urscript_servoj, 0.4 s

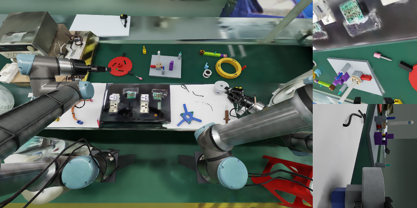R joints 21 -68 131 -98 -23 -58, 462 -460 65, 75 63 -22, 16 15 97, 27. L joints 92 -89 130 -164 -132 6, 497 274 225, 43 -66 -62, 44 75 -49, 30. Camera 76 1 753, 38 0 -93, 1 -100 0
servoj([0.3629, -1.1811, 2.2867, -1.7102, -0.4065, -1.0167]) # right
rq_move(176) # right
servoj([1.5995, -1.5546, 2.2650, -2.8677, -2.3050, 0.1132]) # left
rq_move(167) # left

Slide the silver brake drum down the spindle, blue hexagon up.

servoj([0.3630, -1.2119, 2.2823, -1.6746, -0.4065, -1.0166]) # right
rq_move(255) # right
rq_move(164) # left
